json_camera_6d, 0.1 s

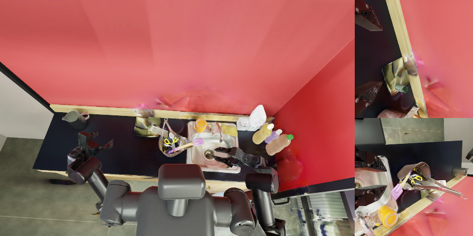R 219 203 1056, -66 -2 75, 35 -89 28, 29. L -429 108 1130, 33 -40 85, 91 38 -17, 103. Camera 1313, 2 -45 -89
{"right": {"position": [0.219, 0.203, 1.056], "rotation": [-0.662, -0.447, -0.601, 0.350, -0.894, 0.280], "gripper": 0.029}, "left": {"position": [-0.429, 0.108, 1.130], "rotation": [0.258, -0.830, -0.494, 0.907, 0.385, -0.172], "gripper": 0.103}}

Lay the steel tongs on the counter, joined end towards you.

{"right": {"position": [0.309, 0.210, 1.060], "rotation": [-0.738, -0.559, -0.378, 0.494, -0.829, 0.262], "gripper": 0.030}, "left": {"position": [-0.429, 0.108, 1.130], "rotation": [0.258, -0.830, -0.494, 0.907, 0.385, -0.172], "gripper": 0.103}}
